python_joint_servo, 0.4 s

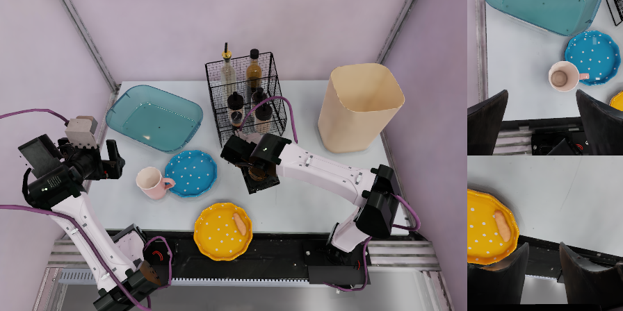R joints 61 90 82 -72 18 40, 164 -71 168, 36 1 -93, 29 -95 10, 38. L joints 38 47 72 -70 33 28, 186 354 290, 81 -7 -58, -8 -100 1, 86. Camera -198 -23 943, 52 4 -86, 1 -100 -4
right.servo_j([1.065, 1.565, 1.432, -1.262, 0.321, 0.703])
right.gripper.move(0.038)
left.servo_j([0.661, 0.822, 1.253, -1.224, 0.570, 0.482])
left.gripper.move(0.086)

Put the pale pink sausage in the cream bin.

right.servo_j([1.194, 1.664, 1.357, -1.119, 0.237, 0.758])
